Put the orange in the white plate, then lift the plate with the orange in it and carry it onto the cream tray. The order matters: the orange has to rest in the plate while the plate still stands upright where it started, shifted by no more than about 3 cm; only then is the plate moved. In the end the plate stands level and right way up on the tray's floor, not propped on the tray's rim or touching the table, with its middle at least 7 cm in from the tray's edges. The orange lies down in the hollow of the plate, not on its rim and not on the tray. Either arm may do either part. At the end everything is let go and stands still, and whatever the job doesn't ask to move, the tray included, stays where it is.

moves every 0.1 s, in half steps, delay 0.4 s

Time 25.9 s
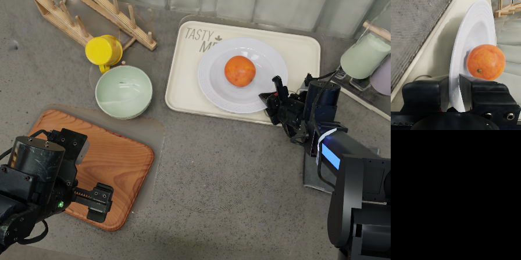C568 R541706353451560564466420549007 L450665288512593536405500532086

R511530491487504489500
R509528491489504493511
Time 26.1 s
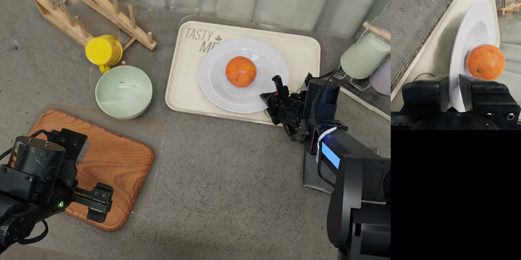C568 R541706353452562563463421550012 L450665288512593536405500532086

R509524491492504495511
R507522491492504495507
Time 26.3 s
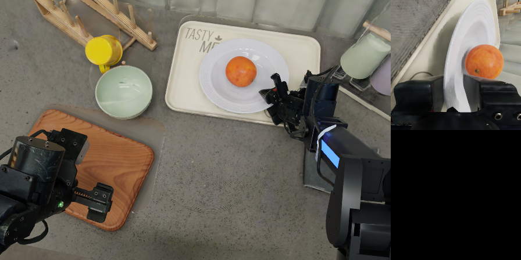C568 R541706353453563562462422550020 L450665288512593536405500532086

R509522493492504495500
R509522493492504497500
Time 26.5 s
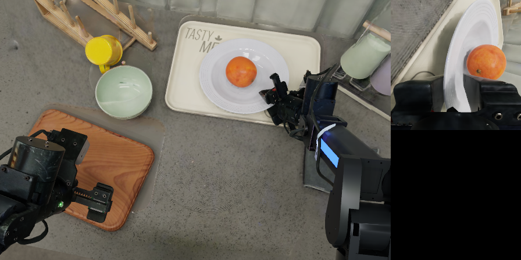C568 R541707353455565561460424551024 L450665288512593536405500532086

R505516494494504499500
R504510496
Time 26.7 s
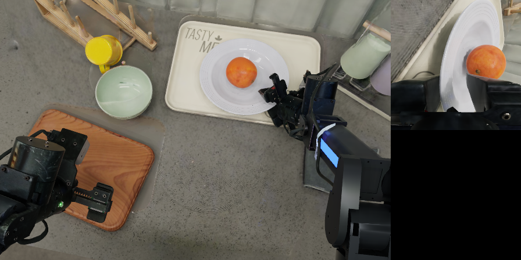C568 R541707353455565561460424551030 L450665288512593536405500532086

R504506498
R502506498
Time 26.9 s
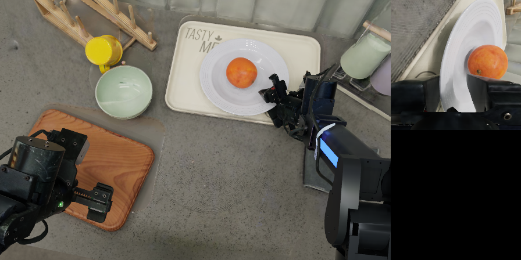C568 R542708353456566560460425553031 L450665288512593536405500532086

R502504498
R502504498
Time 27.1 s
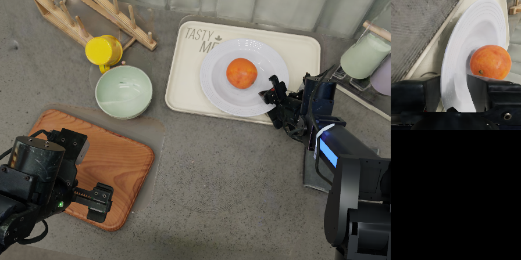C568 R542709352456567560459426553031 L450665288512593536405500532086

hold
hold
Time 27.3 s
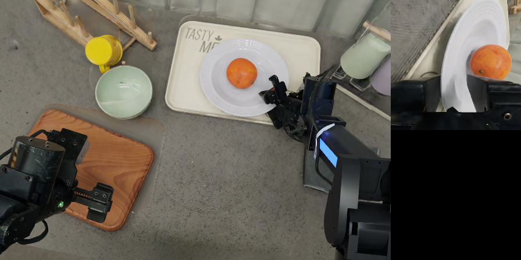C568 R542709352456567560459426554031 L450665288512593536405500532086

hold
R504496496
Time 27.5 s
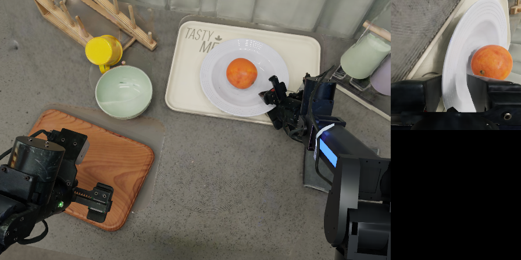C568 R542709352456568559459426554031 L450665288512593536405500532086

R505490492
R515478485
R521462482
R532446471504500498518
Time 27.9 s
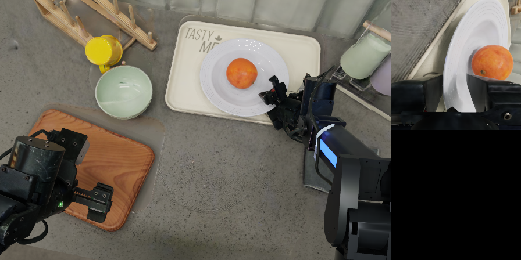C568 R542710352456568559460426554031 L450665288512593536405500532086

R537438459504498500518
R548424448506496499540
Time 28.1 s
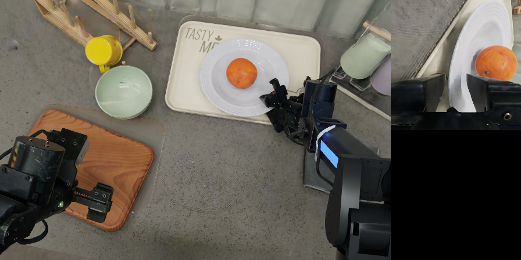C568 R543710350457569558460427556031 L450665288512593536405500532086

R557420439504496500537
R565420436504496500524
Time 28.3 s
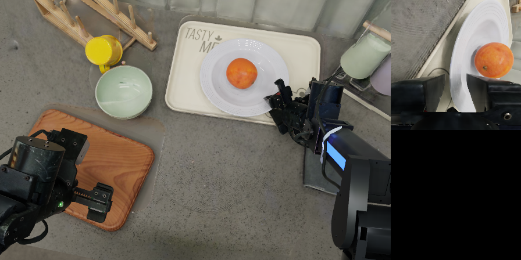C568 R546706347458569559460428557039 L450665288512593536405500532086

R565422436502496500506
R553436445
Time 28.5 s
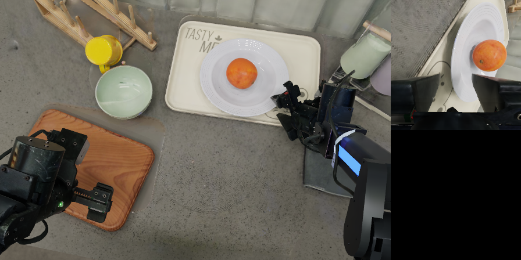C568 R551700342458569559460427556060 L450665288512593536405500532086

R542446454
R518470472
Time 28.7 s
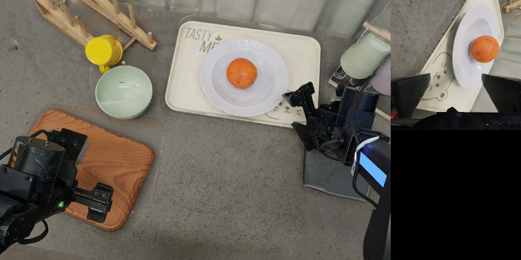C568 R556694338458568560460427556081 L450665288512593536405500532086

R501486488
R492494497
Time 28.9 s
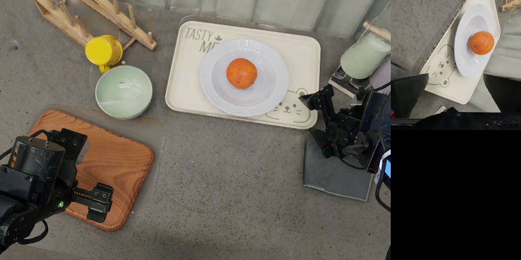C568 R564686331459568560460427556084 L450665288512593536405500532086

R492494499
R492494499
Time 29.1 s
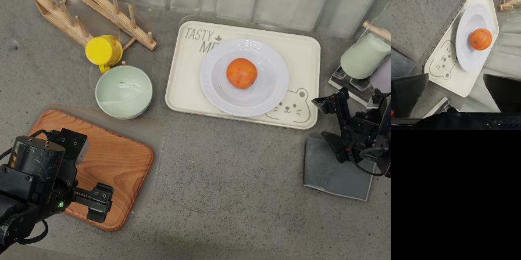C568 R568683328459569560460427556084 L450665288512593536405500532086

R494494501
R496494500
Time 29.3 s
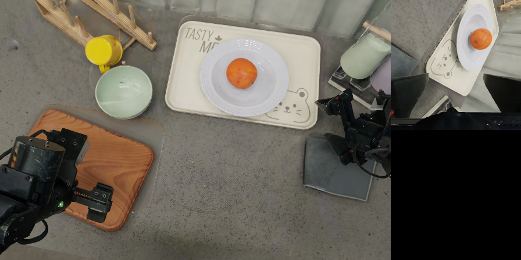C568 R567683328458569560460427556084 L450665288512593536405500532086

R498496500
hold
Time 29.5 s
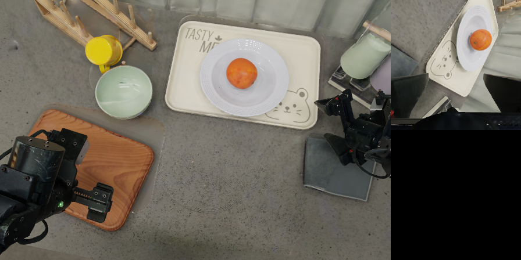C568 R567683328458568559460427555084 L450665288512593536405500532086

hold
hold
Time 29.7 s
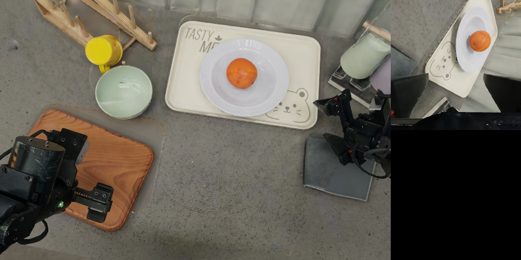C568 R567682328457568559460427555084 L450665288512593536405500532086

hold
hold
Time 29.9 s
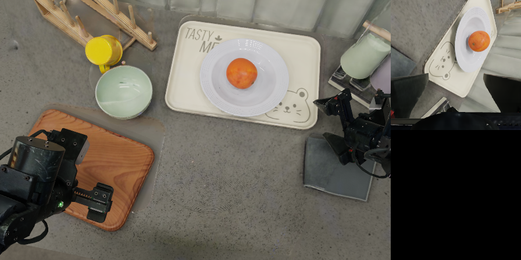C568 R566682328457568559460427555084 L450665288512593536405500532086

hold
hold
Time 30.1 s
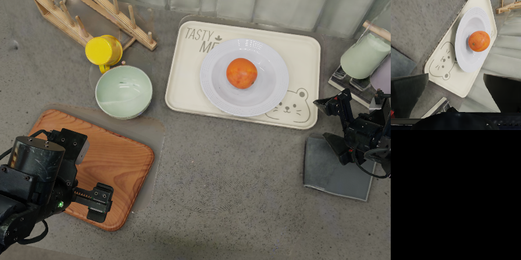C568 R566682328457568559460427555084 L450665288512593536405500532086

hold
hold
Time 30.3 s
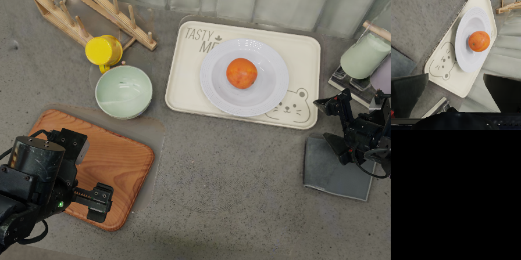C568 R566682328457568559460427555084 L450665288512593536405500532086

hold
hold
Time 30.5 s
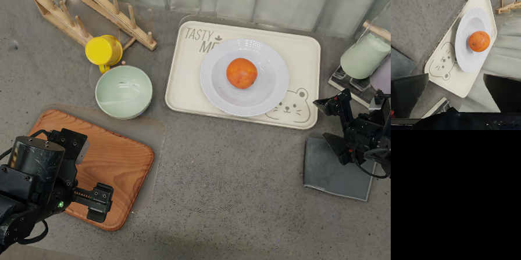C568 R566682328457568559460427555084 L450665288512593536405500532086

hold
hold
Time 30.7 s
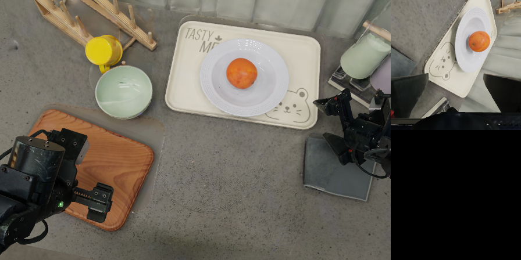C568 R566682328457568559459427555084 L450665288512593536405500532086

done
